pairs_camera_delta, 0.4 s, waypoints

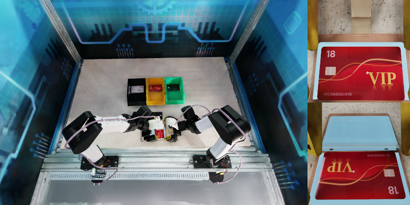R 66 167 971, -87 30 39, -7 -86 50, 90. L 12 164 963, 63 35 69, 5 87 -49, 89. Camera 942, -1 -50 -86

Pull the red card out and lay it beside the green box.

R: position x=+7 y=+10 z=+10 rotation rx=-3.0 ry=+4.1 rz=-0.7 grip=-1 | L: position x=-3 y=+4 z=+1 rotation rx=-0.3 ry=-0.3 rz=+0.2 grip=+1
